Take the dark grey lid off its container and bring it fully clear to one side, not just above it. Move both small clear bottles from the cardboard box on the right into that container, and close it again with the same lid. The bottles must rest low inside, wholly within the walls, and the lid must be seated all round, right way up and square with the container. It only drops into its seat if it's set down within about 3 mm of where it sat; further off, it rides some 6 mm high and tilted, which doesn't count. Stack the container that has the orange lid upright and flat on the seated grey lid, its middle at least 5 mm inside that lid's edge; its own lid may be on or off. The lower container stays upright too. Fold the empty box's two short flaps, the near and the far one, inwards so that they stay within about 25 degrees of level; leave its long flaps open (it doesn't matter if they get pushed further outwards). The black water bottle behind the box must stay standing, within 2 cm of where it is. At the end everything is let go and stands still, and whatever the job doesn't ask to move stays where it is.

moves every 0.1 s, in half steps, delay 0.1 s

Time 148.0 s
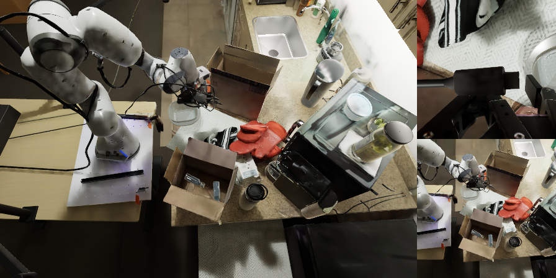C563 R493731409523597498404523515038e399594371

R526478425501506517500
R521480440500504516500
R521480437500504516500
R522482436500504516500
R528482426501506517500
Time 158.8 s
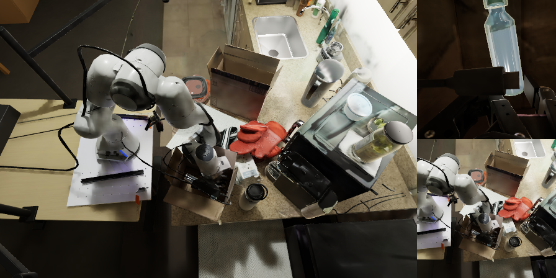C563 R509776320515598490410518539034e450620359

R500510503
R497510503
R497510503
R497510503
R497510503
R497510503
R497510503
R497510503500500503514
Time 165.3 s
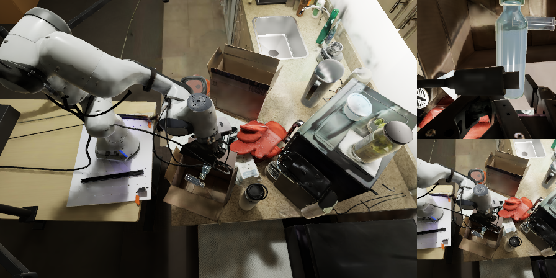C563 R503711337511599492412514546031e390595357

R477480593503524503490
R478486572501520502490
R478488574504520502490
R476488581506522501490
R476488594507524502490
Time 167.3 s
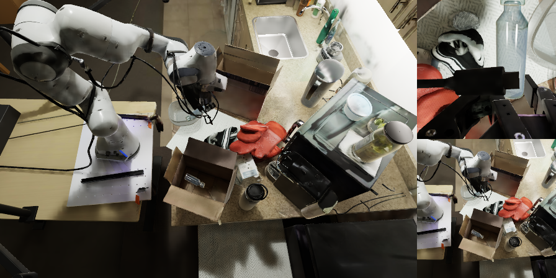C563 R494713396498600501445498584031e393594365

R469532576513528500490
R472526561510522500490
R467534555512522498490
R463542553512524498490
R456550556514528499490
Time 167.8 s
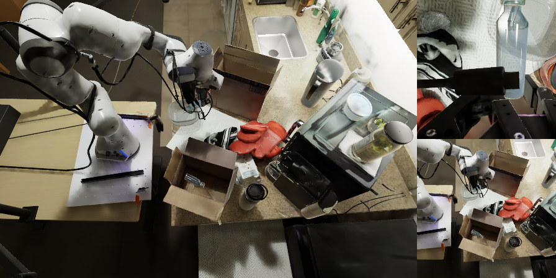C563 R490719409496600508457491590031e396594368

R461540544512522498490
R458544544513522497490
R457548542513522497490
R451556547515524496490
R459546536510520497490
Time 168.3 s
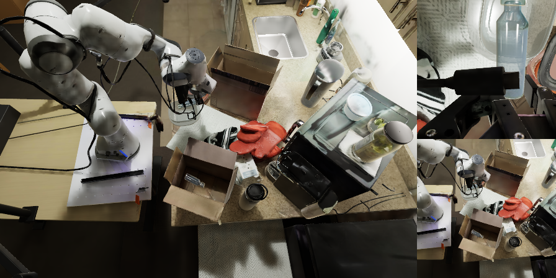C563 R483728419497598517469483594031e398594370

R461550534510518497490
R465552536510518497490
R468554536509516495490
R470550530506512495490
R478544520503508495490
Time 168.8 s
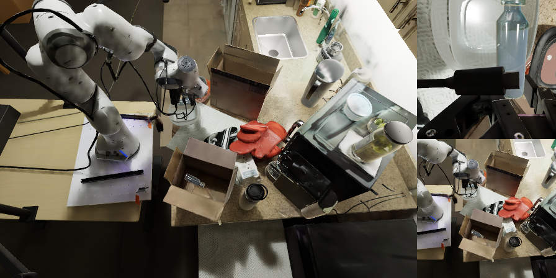C563 R476739427498597524481476595031e403595375

R486536514503504495490
R492530509
R495524507
R499518506
R503512507
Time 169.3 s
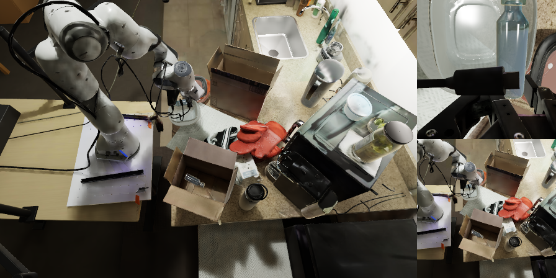C563 R473746431499597526484475595031e408596382

R505510509502500496490
R505510509
R505510509
R507506505501500494490
R507500502501500494490
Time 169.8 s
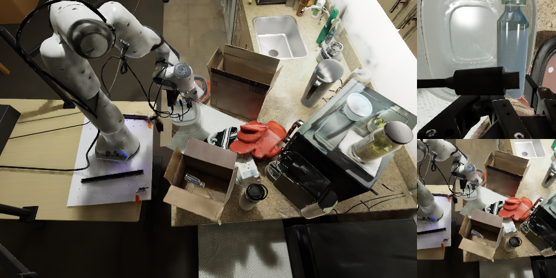C563 R472749432499597526484474595031e410597385

R507496499501500494490
R509494498501500494490
R507492497501500494490
R506492498501500494490
R506492498501500494490
R506492498501500494490
R506492498501500494490
R506492498501500494490
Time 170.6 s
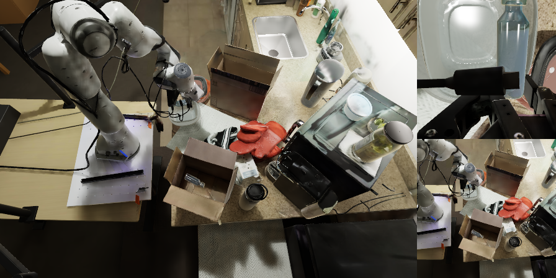C563 R472750433499597526485474595031e411598386

R503492497
R502494496
R499494496
R498496494
R498496494
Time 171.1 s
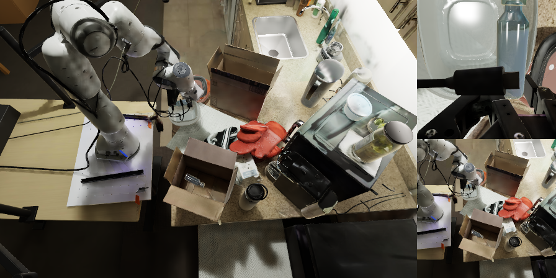C563 R473750433501597526484475595031e411598386

R498496494
R498496494
R498496494
R498496494
R498496494
R498496494
R496496495
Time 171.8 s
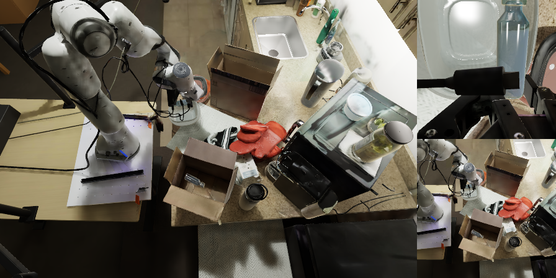C563 R473750433501597526484475595031e411598386

R496496498
R497494500
R497494500
R498496501
R497496500
R497496500
R497520500
R498542501
R500570500
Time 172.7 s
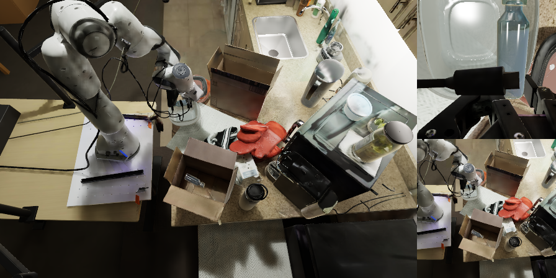C563 R473750433502596527484474595031e411598387

R503586500
R511586504
R516580507
R520570509
R520560509
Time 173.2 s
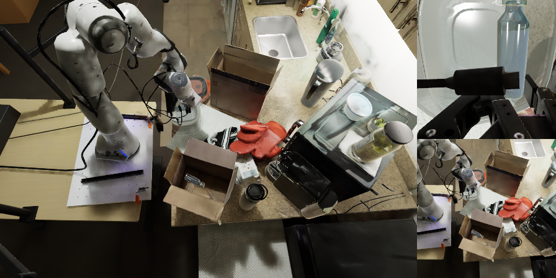C563 R470761431501596527484473595031e418602394

R520552509
R520538509
R518532509
R516530507
R515532509
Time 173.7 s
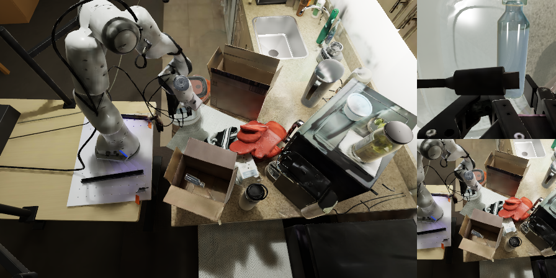C563 R471767432501596527484474595031e423606399

R513534507
R515534506
R515530506
R515524506
R514518504499500498515
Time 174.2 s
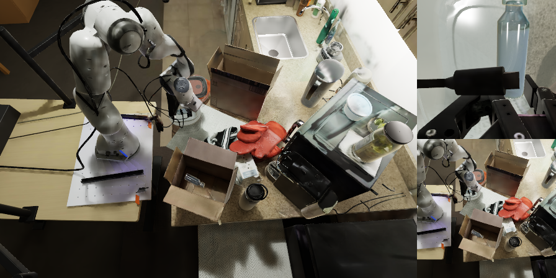C563 R471770432501596527484473595031e426608400

R514516504499500498515
R514514504499500498515
R512514506499500498508
R512514506
R512514506
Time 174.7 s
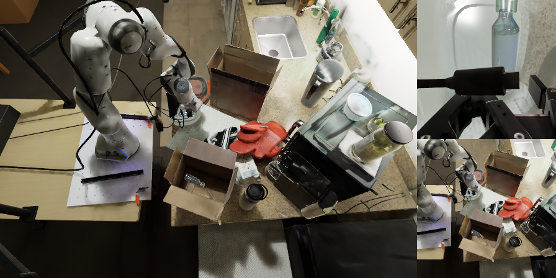C563 R471770432501596527483473595046e426608401

R512514506
R513514503
R513514503
R513514503
R511514504
R511514504
R511514504
R511514504
R511514504
R511514504
R508512504
R504508502
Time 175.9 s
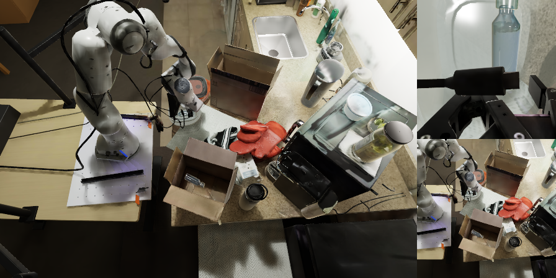C563 R472771432502596527483474595046e427609402

R503504500
hold
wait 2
R496474498
R492448496
R482404494
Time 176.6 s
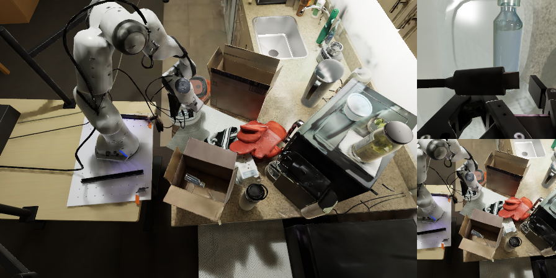C563 R473772433502596526483474595046e427609401

R470364488
R466336474496504501500
R460366473497504503500
R454362465494506505500e359432354
R455388444492508509500
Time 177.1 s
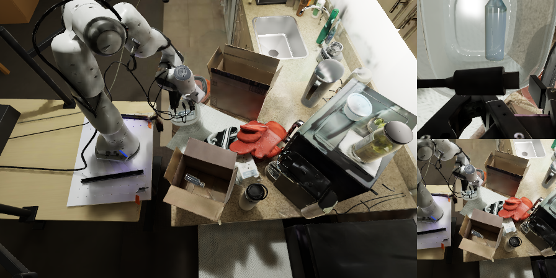C563 R476753432504597523482478596046e414600389

R463406422492512509500e383464378
R470420403492514509500
R470444416493512508500
R473454416493510508500
R476458416493510508500
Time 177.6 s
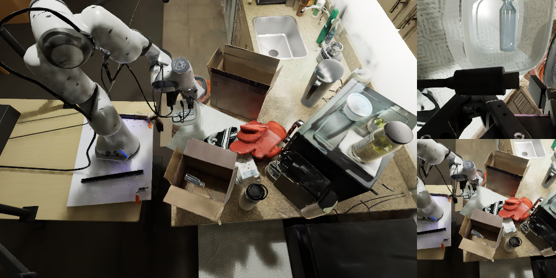C563 R476739421504598519487482598046e400594374

R481458407492512506500
R480464421493510508500
R479462420493510508500
R479462417492510506500
R483458409492510506500
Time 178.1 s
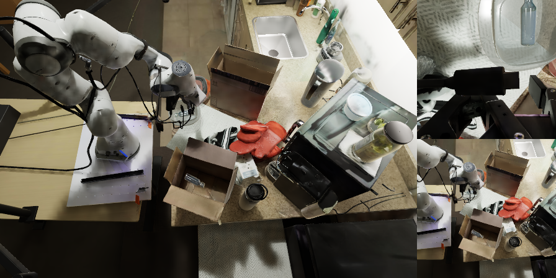C563 R479733407504599515492485599046e391594368

R480466424492510506500
R480464424492510506500
R481462420492510506500
R484458410491512508500
R485464425492510506500
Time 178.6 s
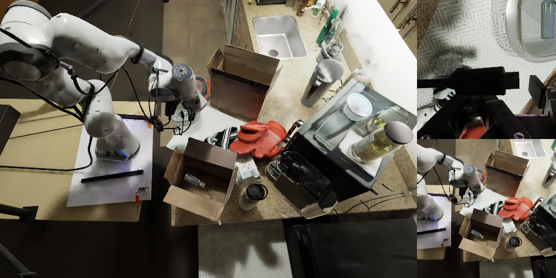C563 R481727393505599512497488599046e384594365

R490462424493510508500
R490462421492510509500
R494460410490510510500
R491466425492508509500
R491466422492508509500
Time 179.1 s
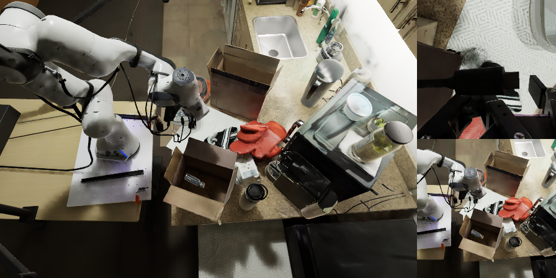C563 R483721379504600508504491600046e379595364

R492466417492506512500
R494464407492508512500
R493470421493506511500
R493472418493506513500
R493476415493506516500
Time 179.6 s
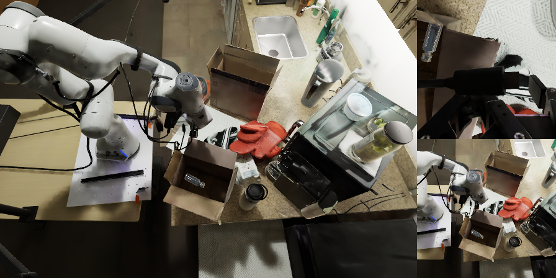C563 R486715366502600506510494599046e378595364

R497476404494506518500
R497484420493506516500
R498488414495506519500
R499492410495506522500
R501492399496508527500
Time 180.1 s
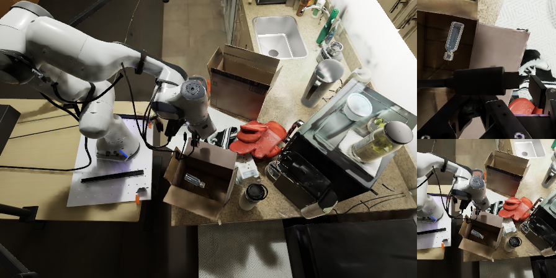C563 R488710352498600505514496599046e381594364

R499494413495506525500
R501502412497506528508
R501510409497506531508
R503514399499508534505
R502514416501506530500
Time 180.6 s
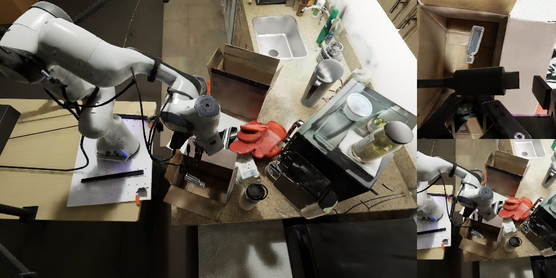C563 R490709337488599505519497598054e392594363

R502532426503506529500
R501546438504506527500
R500554443503506526500
R498550450502506524500
R495546463501504520500
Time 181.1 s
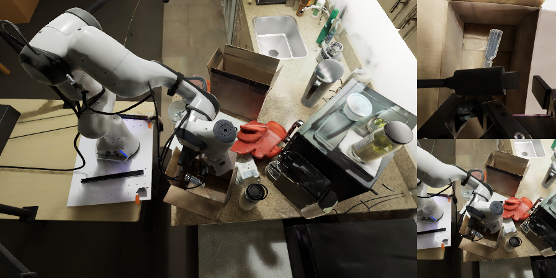C563 R493717324476597507523498597053e410596362

R492538478503504516500
R490532488502502512500
R488524492500502510500
R488520492501502507500
R490518490499502506500
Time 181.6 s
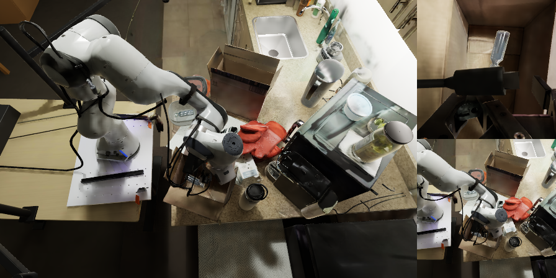C563 R493724321472596508523499597053e419599362

R490518490499502506500
R490518490499504506500
R491518492499504506500
R491512492
R491506492
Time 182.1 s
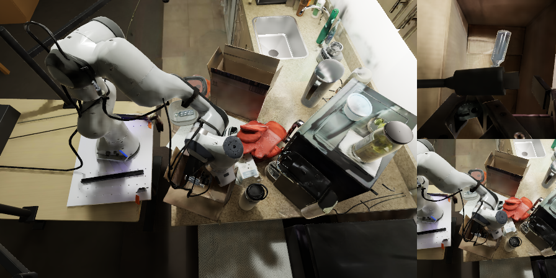C563 R493727321471595509524498597053e421600362

R491502492
R491498492
R491498495
R492498496
R492498499
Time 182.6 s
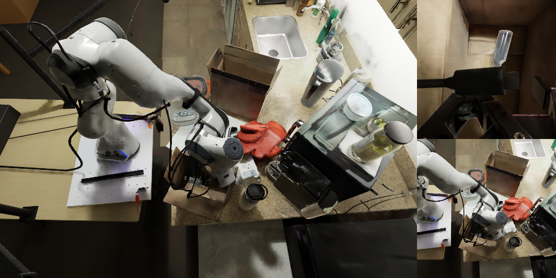C563 R493728320470595509524499597053e422600362

R492498499
R492498499
R492498499
R492498499
R492498499
R493498501
R494498502
R497498503
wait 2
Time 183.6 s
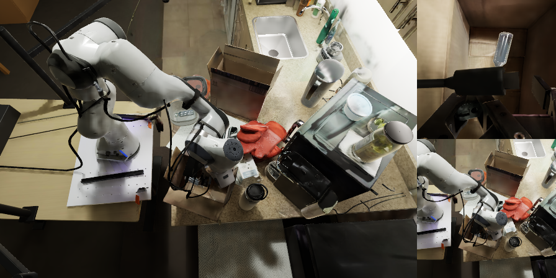C563 R492728320469595509525499597053e422600362

hold
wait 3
R487522503500498500500
R477546506
R468572508
R465594508
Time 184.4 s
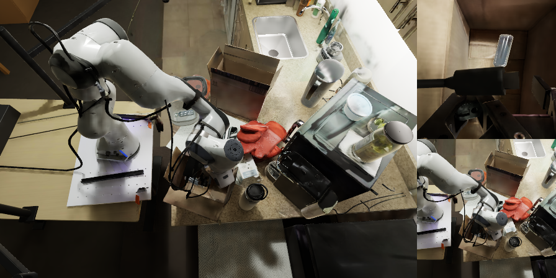C563 R490730320468594509525499597053e424601362

R468596511
R473600511501496494500
R479600512502496493500
R484592513502496493500
R484596513503498495500
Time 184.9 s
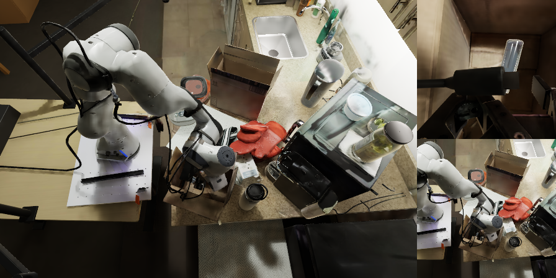C563 R485747321467594507524501597053e431604362

R487598513503498495500
R489590512505498493500
R490588510504498492500
R493582508504498492500
R496568508502498493500
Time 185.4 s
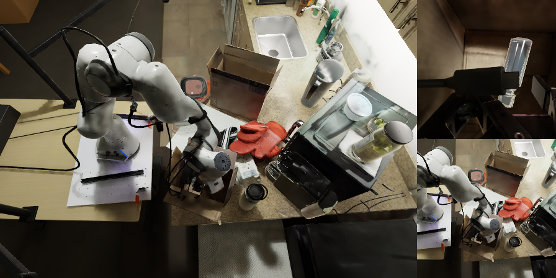C563 R483763322466594507524501597053e440611362

R498558510503498495500
R502550509503500495500
R506542508505500493500
R508536507504500492500
R508526504504500492500
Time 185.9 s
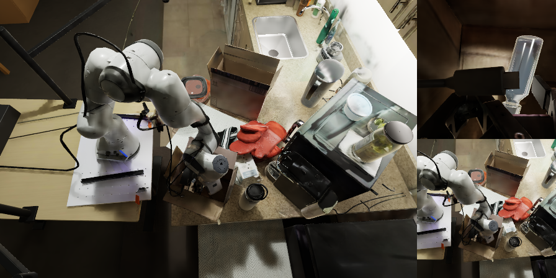C563 R481772323466594507523501597053e446616362

R508524504504498492500
R508522504505498493500
R509524505505500493500
R509528505503500495500
R508526504502500493500
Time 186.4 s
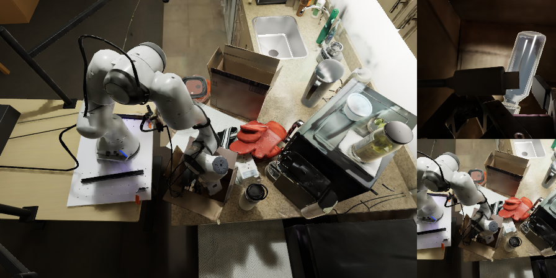C563 R482775324466594507523501597053e448618361

R507520505502500493500
R507516505504500492500
R507510505504500492500
R507508505505500493500
R507506505505500493500
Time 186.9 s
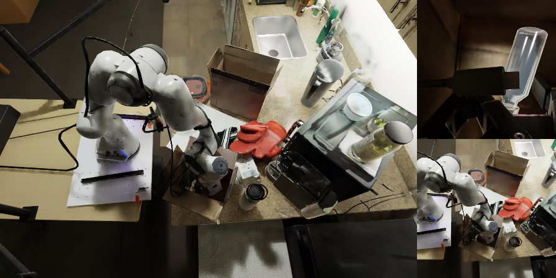C563 R482777324466594507523501597053e450619361

R507506505505500493500
R505506503505500493500
R505506503505500493500
R505506503503500495500
R505506503503500495500
R504506505503500495500
R504506505503500495500
R504506505503500495500
R504506505503500495500
R504506505503500495500
R504506505503500495500
R503504503
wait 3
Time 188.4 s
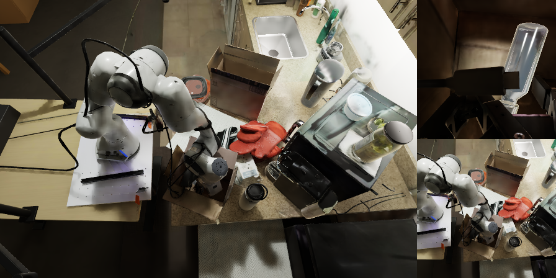C563 R483778324468594508523499597053e450619360

R498500501500500497460
R498500501500500497460
R496500501500500500460
R494500502500500500460
R494500502500498500462
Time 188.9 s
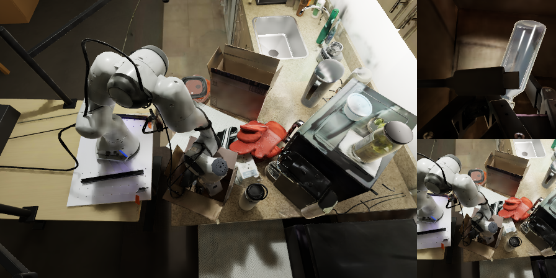C563 R483778324469595508523499597038e450619360

R494500502500498500462
R494500502500498500463
R494500502
R494500502
R494500502
R494500502
R494500502
R494500502
R494500502
R494500502
R494500502
R494500502
R494500502
R494500502
R496474495
R500448490
R506404485
R508364481
R510330487
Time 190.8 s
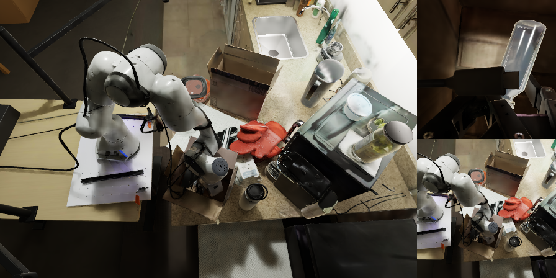C563 R485772322470595508522499598037e446616360

R505360496
R504356502
R504354505498504504490
R507340502497504505490
R514326499497504505490
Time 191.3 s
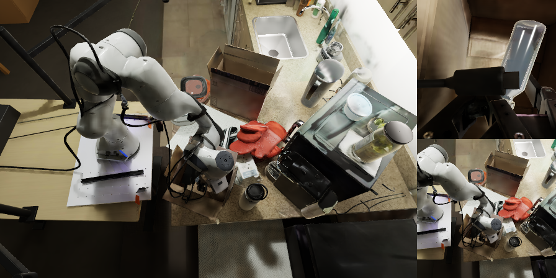C563 R489750321471595509521497598037e433606361

R517318496497504505490
R512316496497504505490
R506318498495504504490
R496364527491502505490
R488408556487500503490
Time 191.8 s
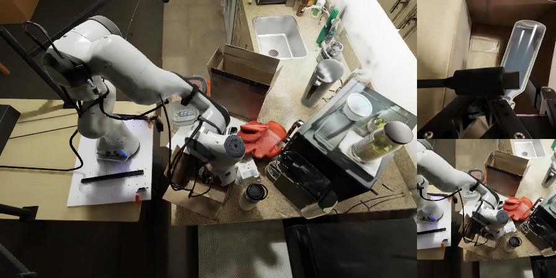C563 R494720321471595510521496598037e419599362

R481446582485498504490
R479472569488500504490
R474490573487498503490
R471500572486498501490
R473506581484498500490
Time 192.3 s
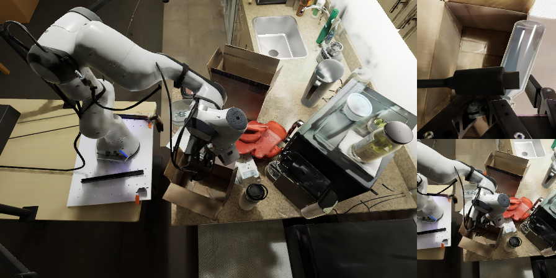C563 R494712334471596504518501598037e410596364

R479504569487498497490
R480504570486498496490
R481504572485498494490
R481506582485498494490
R483504568485498494490
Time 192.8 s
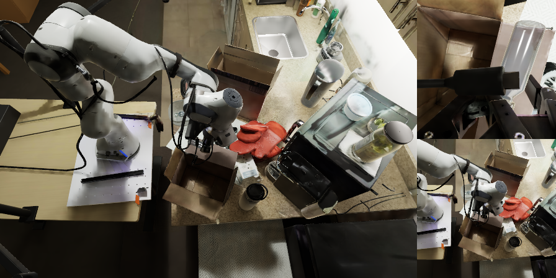C563 R493715350472596498514507599037e406595366

R481504569485498494490
R481506569485498494490
R480508578484498493490
R484506562485498494490
R480508565485498494490
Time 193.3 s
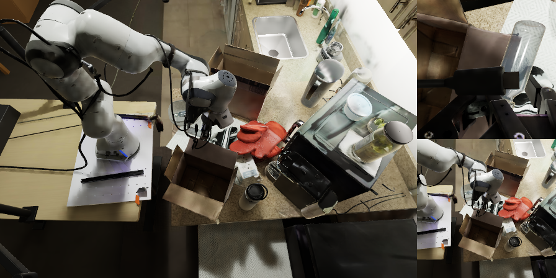C563 R492717364474596491511512599037e404595368

R480508568485498494490
R478512574484498493490
R479508560487498493490
R477512560487498493490
R475514561485498491490
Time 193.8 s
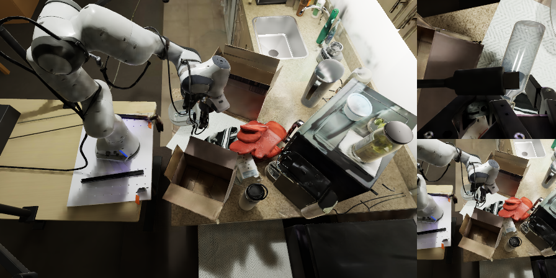C563 R490721379477596485507517598037e404595371

R471518570484498493490
R476516556487498493490
R471520557485498491490
R470528555485498491490
R462534561484498493490
